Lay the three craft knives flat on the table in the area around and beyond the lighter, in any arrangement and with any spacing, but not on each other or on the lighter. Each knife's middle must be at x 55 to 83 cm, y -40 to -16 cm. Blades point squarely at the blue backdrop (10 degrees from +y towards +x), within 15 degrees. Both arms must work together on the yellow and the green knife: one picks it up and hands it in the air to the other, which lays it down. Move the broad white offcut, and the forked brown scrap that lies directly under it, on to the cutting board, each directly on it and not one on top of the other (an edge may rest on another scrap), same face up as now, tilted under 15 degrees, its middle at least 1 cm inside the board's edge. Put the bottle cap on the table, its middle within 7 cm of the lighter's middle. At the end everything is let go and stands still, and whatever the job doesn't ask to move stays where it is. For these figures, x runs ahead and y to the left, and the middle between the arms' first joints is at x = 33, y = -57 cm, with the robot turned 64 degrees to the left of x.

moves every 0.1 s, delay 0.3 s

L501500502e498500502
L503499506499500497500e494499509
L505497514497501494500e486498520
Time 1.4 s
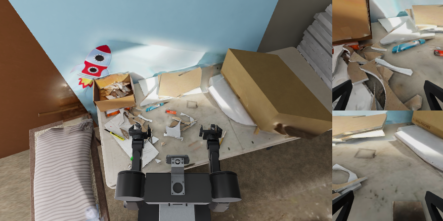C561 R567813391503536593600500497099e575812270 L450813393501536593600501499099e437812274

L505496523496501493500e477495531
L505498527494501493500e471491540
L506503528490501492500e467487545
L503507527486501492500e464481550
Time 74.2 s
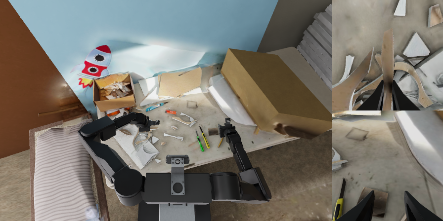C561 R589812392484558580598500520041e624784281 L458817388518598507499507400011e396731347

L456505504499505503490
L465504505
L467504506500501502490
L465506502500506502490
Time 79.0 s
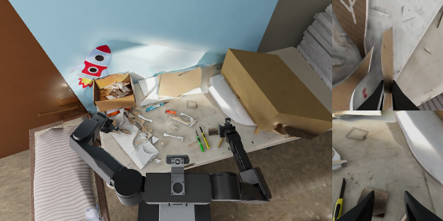C561 R589812392484558580598500520041e624784281 L394832390513599495461501408011e390729341

L493498496
L494500496
L494503497
L494503496
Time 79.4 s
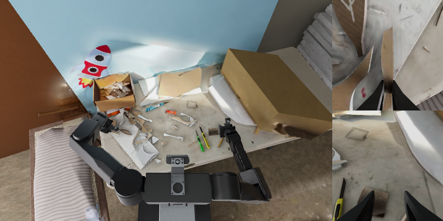C561 R589812392484558580598500520041e624784281 L393832389513599495460500408011e390729341

L496503495
L496502495
L496502495
L496502495
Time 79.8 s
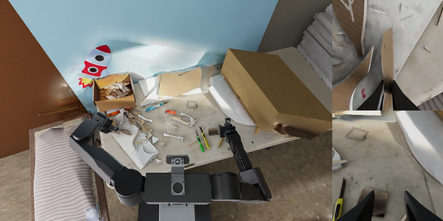C561 R589812392484558580598500520041e624784281 L393832390513599495460501409011e390729341

L496502495
L496502495
L496501496
L497500498
L497500498
L498500499
L498500499
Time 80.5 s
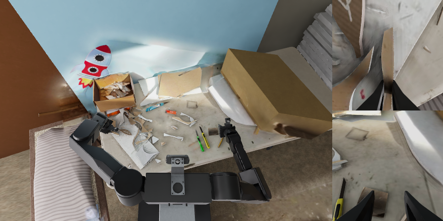C561 R589812392484558580598500520041e624784281 L393833389513599495459501409011e390729341

hold
L501499502
L501499502
L501499502
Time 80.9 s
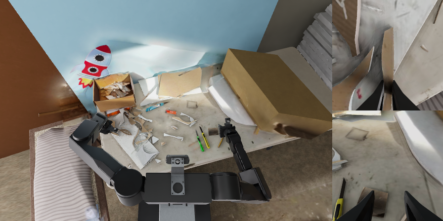C561 R589812392484558580598500520041e624784281 L392833388513599495460500408011e389729341

L501499502
L501499502
L501499502
L501499502501501500515
L501499501501501500515
L502488503500501500513
L502477504
L517469508502501500500
L534466508504502501500
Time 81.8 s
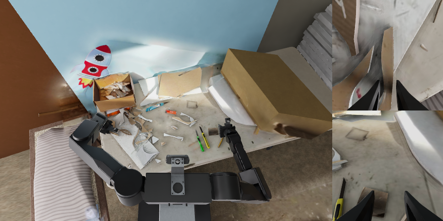C561 R589812392484558580598500520041e624784281 L392833388512599493460499408024e389728340

L550480506503505499500
L552491508503507499500
L545499506502506500500
L549500507502506500494
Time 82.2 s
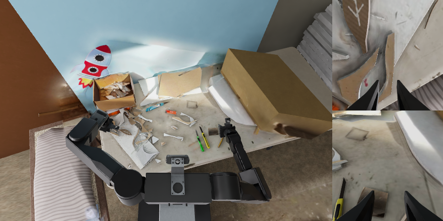C561 R589812392484558580598500520041e624784281 L398823389507600495460499408024e388725340

L548503502501506501494
L546503502502506500500
L546504503502505500500
L543505502501505501500
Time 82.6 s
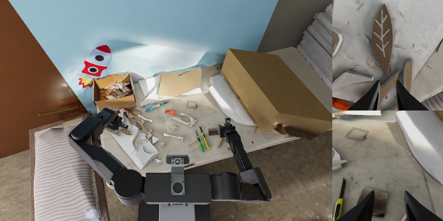C561 R589812392484558580598500520041e624784281 L412823391502600498456499410018e391726342

L540505502501505500500
L531502501501504499500
L519507500500503499500
L513511499
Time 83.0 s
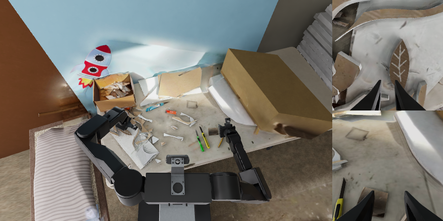C561 R589812392484558580598500520041e624784281 L426825393498600500452500412018e395729346

L511514498
L507511501
L503509502
L503505501
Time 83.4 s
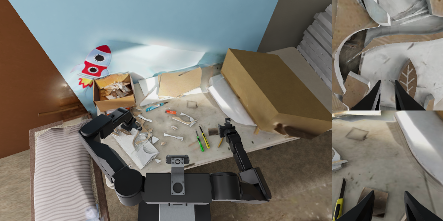C561 R589812392484558580598500520041e624784281 L431828392499600499449499414018e398732349

L503506500
L503507501
L503507500
L503506500
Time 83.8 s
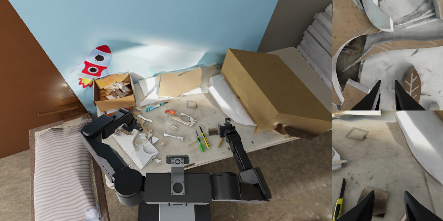C561 R589812392484558580598500520041e624784281 L431830392499600500449499414018e399733349

L503505501
L503504501
L503502501
L503501501
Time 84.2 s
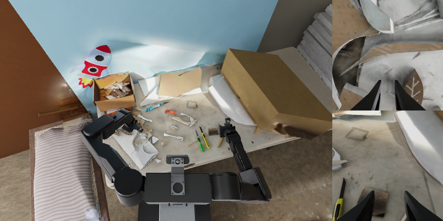C561 R589812392484558580598500520041e624784281 L431833392499600499449499414018e399734349

L503501501
L503501501
L502501501
hold
hold
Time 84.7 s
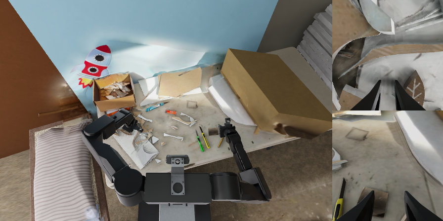C561 R589812392484558580598500520041e624784281 L432833392499600499449499414018e400735350

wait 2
L498500495
L494499490
L493499487
L491498486
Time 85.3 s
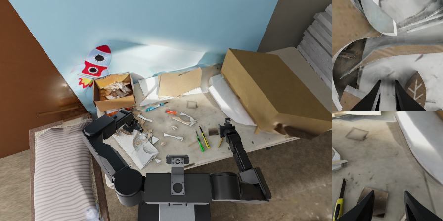C561 R589812392484558580598500520041e624784281 L432833392499600500449499414018e399735349

L495499488
L497499490
L499499491
L498498493
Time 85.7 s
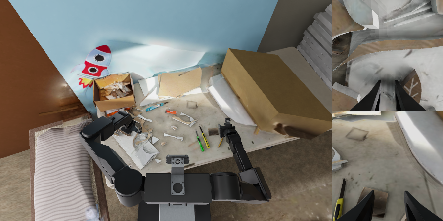C561 R589812392484558580598500520041e624784281 L428833389498600500449499414018e397735347

L500492496
L502486500
L503474502
L501463504
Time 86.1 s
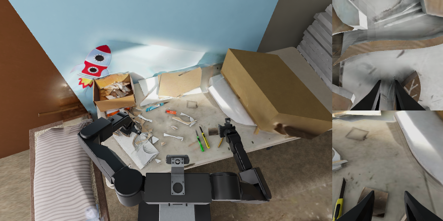C561 R589812392484558580598500520041e624784281 L428833388498600500449499414018e395734346

L501470506503500498500
L502485504503500498500
L502494499
L502495498
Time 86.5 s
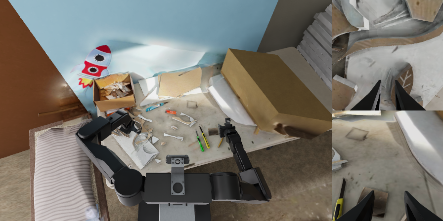C561 R589812392484558580598500520041e624784281 L428825388498600500450499414018e394731345

L501496499
L501496499
L500496500
L501497500
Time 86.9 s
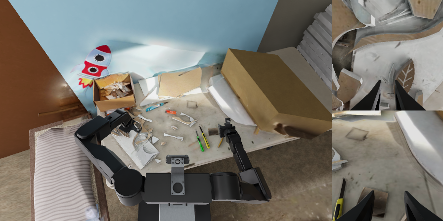C561 R589812392484558580598500520041e624784281 L428825388499600500449499414018e393730345

hold
hold
hold
hold
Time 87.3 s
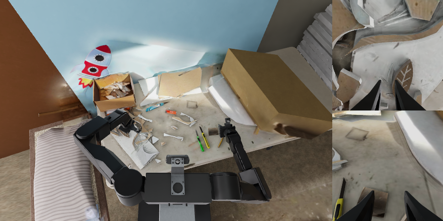C561 R589812392484558580598500520041e624784281 L428824388499600500449500414018e392729343

L499497486499499500509
L498495471499499499509
L496495464499500498506
L497497460498500498513
L501500459498500498512
L501500459498500498507
L499500459498500498513
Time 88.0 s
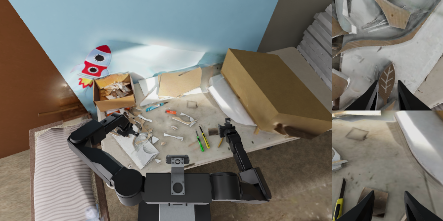C561 R589812392484558580598500520041e624784281 L426821377501600500452500412031e386728336

L499500458498500498512
L500501458497500498508
L500502457497500498508
L499503457497500498507
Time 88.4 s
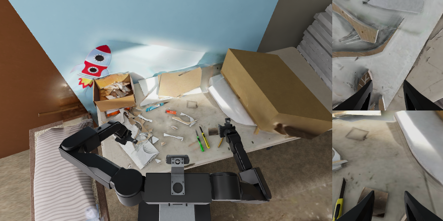C561 R589812392484558580598500520041e624784281 L426819363503600500453502412048e379726327

L498503456496500498500
L499502457497499499500
L499502456498499499500
L500503455497500498500
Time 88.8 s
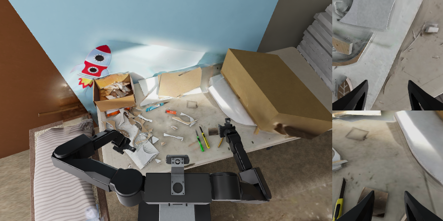C561 R589812392484558580598500520041e624784281 L425818349506600498455501411055e374725317

L498504456497500498500
L499503457497500498500
L498503457497500499500
L498503458497500499500
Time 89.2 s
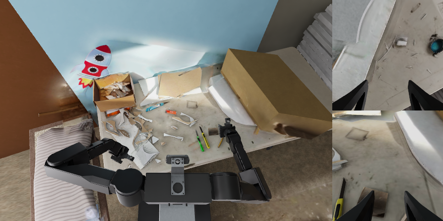C561 R589812392484558580598500520041e624784281 L424818335509600498457502410055e370723307

L499503461497500498500
L499503466497500499500
L499503472
L500503481498500499500
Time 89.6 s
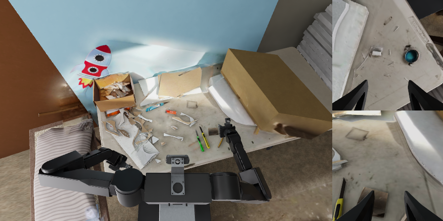C561 R589812392484558580598500520041e624784281 L423819321511599496458501409055e368721299

L500508488
L498512493
L498514494
L499513496
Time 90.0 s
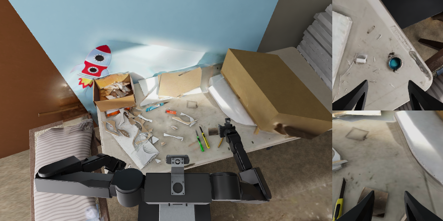C561 R589812392484558580598500520041e624784281 L423819315512599496459501409055e367719296

L498514498
L497513498
L497513498
L497512498
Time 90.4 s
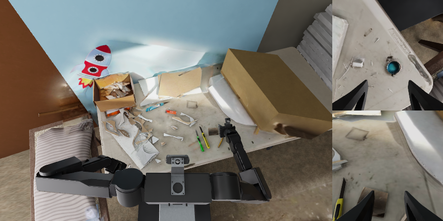C561 R589812392484558580598500520041e624784281 L424822314513599495459501409055e367721297

L497509497
L497507497
L497506498
L497506498
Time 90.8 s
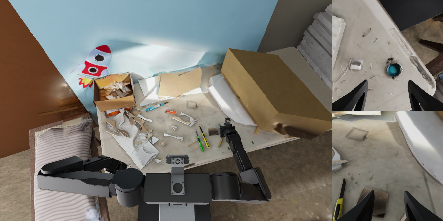C561 R589812392484558580598500520041e624784281 L423824314513599495459501409055e367722298

L497506498
L497506498
L498504498
L498502499
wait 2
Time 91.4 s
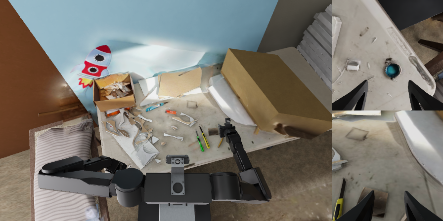C561 R589812392484558580598500520041e624784281 L423826313512599494459500409055e367723299

hold
L499509497
L497516495
L496515493
L496512496
L498511499
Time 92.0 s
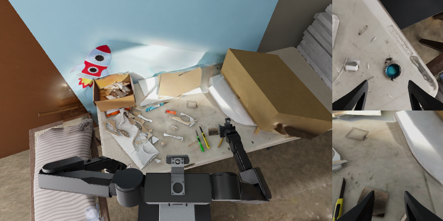C561 R589812392484558580598500520041e624784281 L422829312513599495458500409055e368724300

L499510497
L499508498
L498505499
L499505500
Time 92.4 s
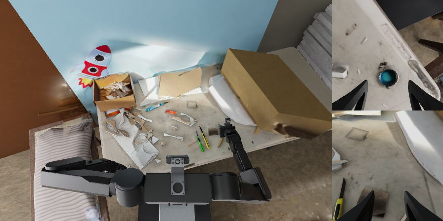C561 R589812392484558580598500520041e624784281 L422833311512599494458500409055e368726302

L500506500
L500508499
L500506499
L499502499
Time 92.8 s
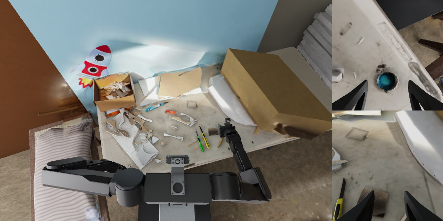C561 R589812392484558580598500520041e624784281 L421836311512599494459500409055e369728303

hold
hold
hold
L499502500500501500486
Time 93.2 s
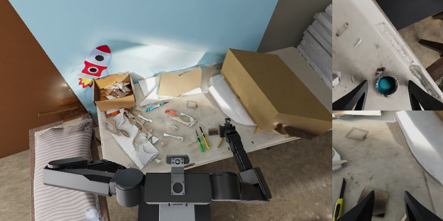C561 R589812392484558580598500520041e624784281 L421837311512599494458500409055e369729304

L499503500500501500486
L499503499500500501469
L499503499499500501477
L499503498499500501486
L499502499499500500490
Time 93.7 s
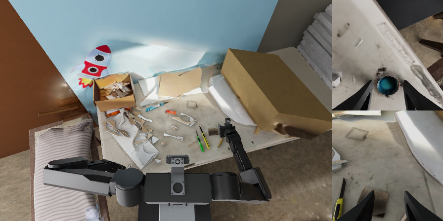C561 R589812392484558580598500520041e624784281 L422837311513599495458500409033e369729304

L499502499499500500490
L499503499499499501490
L499498499
L499494499
L500486501
L501479501
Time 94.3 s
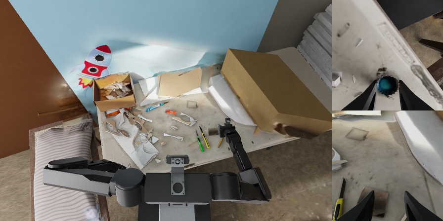C561 R589812392484558580598500520041e624784281 L422837311512599495458500409030e369728304

L502482504
L503489505502500498490
L504494503
L502494504
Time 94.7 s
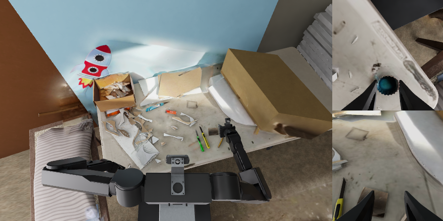C561 R589812392484558580598500520041e624784281 L420833310510599493458498409030e368727303

L502494504
L502494504
L502496503
L501498502
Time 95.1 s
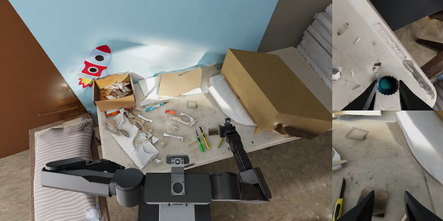C561 R589812392484558580598500520041e624784281 L421833310511599493458498409030e368726302

hold
hold
hold
hold
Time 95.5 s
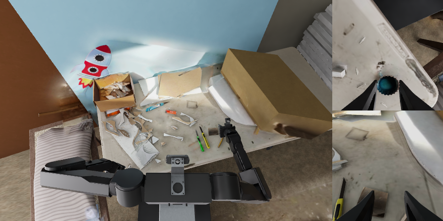C561 R589812392484558580598500520041e624784281 L421832311512599494458499409030e368725301

L503490504
L506479509
L514478521502496499490
L518483528502493499490
L520486531501494499490
L515493522
L513498523502496500490
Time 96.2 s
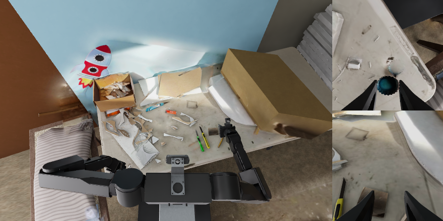C561 R589812392484558580598500520041e624784281 L424824316512599494465499406030e368723301

L516500526500492501490
L523500535501492500490
L514501529502495500490
L510501525501494500490
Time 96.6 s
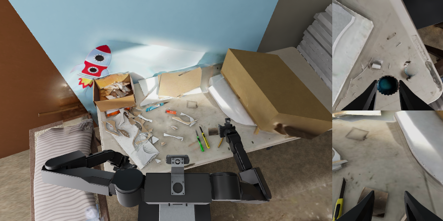C561 R589812392484558580598500520041e624784281 L432821324513599494472498404030e369725306

L513501528500490501490
L519500537501491501490
L515501526501495500490
L511502526501494500490
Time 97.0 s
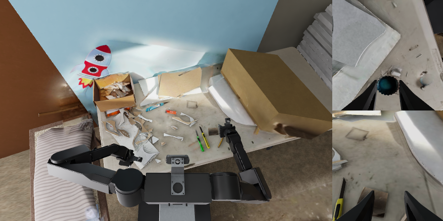C561 R589812392484558580598500520041e624784281 L438820334514599497483499401030e372728314

L513502529500490501490
L520501538501490500490
L516501527501495500490
L512502526501494501490
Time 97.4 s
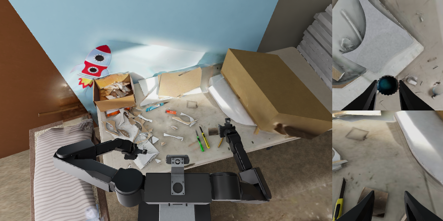C561 R589812392484558580598500520041e624784281 L444819344514599499494499400030e376730321

L515502529500490500490
L521502537501490500490
L515502526500494500490
L513503526500494501490
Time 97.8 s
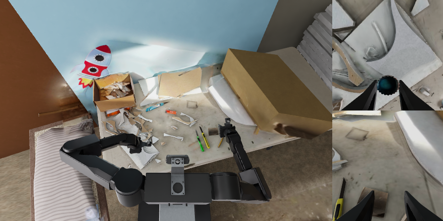C561 R589812392484558580598500520041e624784281 L451819354515599501504500400030e381732329

L515504530500490501490
L522504537501490500490e520514522
L516503525501494500490e514511514
L513506524500492500490
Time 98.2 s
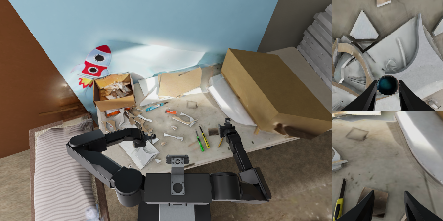C561 R589812392484558580598500520041e624784281 L458819364515599502515500401030e386735336

L514511523498490501490
L522511531499490500490
L517508520499494499490
L513509521498493500490
